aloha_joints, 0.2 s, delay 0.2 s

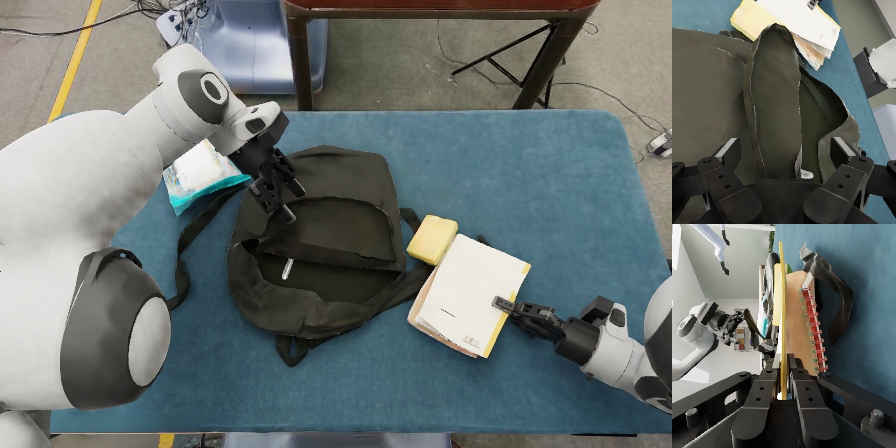R joints -15 37 -30 -140 84 83 -131, 385 -324 56, 52 83 -19, -10 -16 -98, 6. L joints -3 43 0 -86 -35 94 53, 572 66 119, -49 -55 -67, -85 14 51, 83. Camera 221 -17 851, 39 1 -92, -1 -100 -1
[-0.060, 0.742, -0.008, -1.498, -0.617, 1.633, 0.931, 0.98, -0.256, 0.650, -0.526, -2.449, 1.461, 1.445, -2.284, 0.08]

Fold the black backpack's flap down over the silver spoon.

[-0.070, 0.389, -0.002, -1.988, -0.692, 1.942, 1.174, 0.59, -0.135, 0.504, -0.594, -2.530, 1.442, 1.679, -2.204, 0.35]
